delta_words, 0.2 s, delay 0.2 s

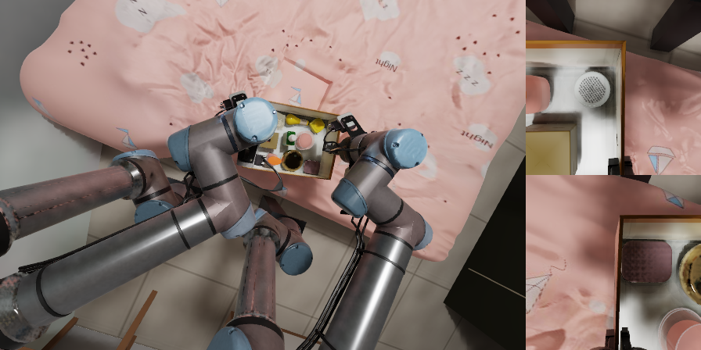R 308 665 1, 0 100 0, -99 0 16, 5. L 29 667 47, 0 100 -1, -98 0 18, 5. Camera 1369, 11 99 -12, 99 -11 0

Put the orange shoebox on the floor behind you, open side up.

R left 12 up 8 near 8 cw 2 close 5 L left 9 up 10 away 2 cw 2 close 5
